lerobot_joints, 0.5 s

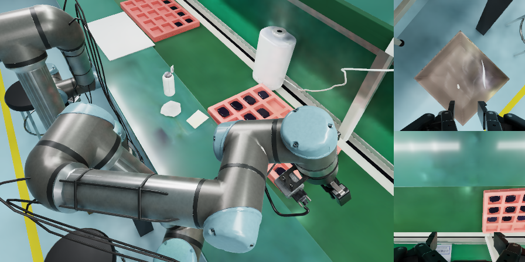R joints 44 -127 110 -95 -71 -41, 370 -326 417, 48 -2 -88, 2 100 -2, 87. L joints 176 -72 138 -156 -90 -44, -104 661 -55, 0 0 -100, -76 -65 0, 38. Camera -53 -460 1011, 32 54 -78, 86 -51 0
{"right_j1.pos": 43.8, "right_j2.pos": -127.2, "right_j3.pos": 110.4, "right_j4.pos": -94.9, "right_j5.pos": -70.9, "right_j6.pos": -41.2, "right_grip.pos": 99, "left_j1.pos": 176.1, "left_j2.pos": -72.2, "left_j3.pos": 137.7, "left_j4.pos": -155.6, "left_j5.pos": -90.3, "left_j6.pos": -44.5, "left_grip.pos": 44}

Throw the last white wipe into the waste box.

{"right_j1.pos": 43.8, "right_j2.pos": -127.2, "right_j3.pos": 110.4, "right_j4.pos": -94.9, "right_j5.pos": -70.9, "right_j6.pos": -41.2, "right_grip.pos": 99, "left_j1.pos": 173.6, "left_j2.pos": -76.2, "left_j3.pos": 139.2, "left_j4.pos": -153.2, "left_j5.pos": -90.3, "left_j6.pos": -47.1, "left_grip.pos": 28}
